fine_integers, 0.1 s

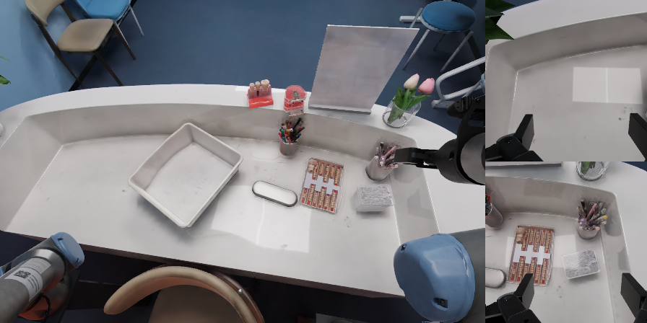R 395 -537 394, 48 -3 -88, -7 -100 -1, 81. L 373 535 425, 48 1 -88, 1 -100 -1, 88. Camera 89 -236 869, 48 14 -86, 15 -99 -7
39506,-53747,39408,30295,-1070,7793,8107,37257,53472,42466,-30302,-68,-7775,8760

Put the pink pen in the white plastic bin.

43457,-55247,35484,29926,-3271,8042,6240,37257,53472,42466,-30302,-68,-7775,8760
